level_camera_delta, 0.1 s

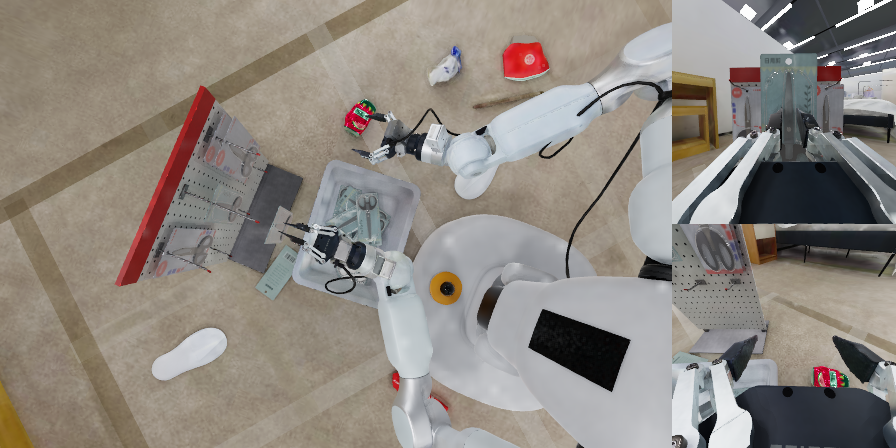R 65 875 283, -84 42 33, 37 1 93, 95. L -109 716 19, -87 -37 34, 36 1 93, 18. Camera 1184, 0 100 4, 100 0 0

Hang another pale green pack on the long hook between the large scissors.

R500500500500500500501 L482500500500501500487
